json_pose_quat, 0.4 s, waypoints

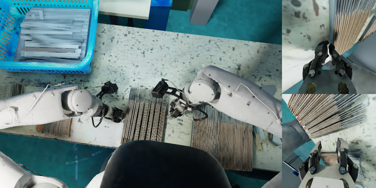R 335 -88 76, -25 29 -92, 84 -41 -35, 50. L 299 125 20, -1 -57 -82, -2 -82 57, 0. Camera 179 21 860, 27 4 -96, 13 -99 0
{"right": {"position": [0.335, -0.088, 0.076], "rotation": [0.192, -0.839, -0.509, 0.030], "gripper": 0.050}, "left": {"position": [0.299, 0.125, 0.020], "rotation": [0.300, 0.954, -0.014, -0.003], "gripper": 0.000}}

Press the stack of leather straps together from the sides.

{"right": {"position": [0.311, -0.091, 0.061], "rotation": [0.230, -0.895, -0.381, 0.022], "gripper": 0.009}, "left": {"position": [0.299, 0.124, 0.021]}}
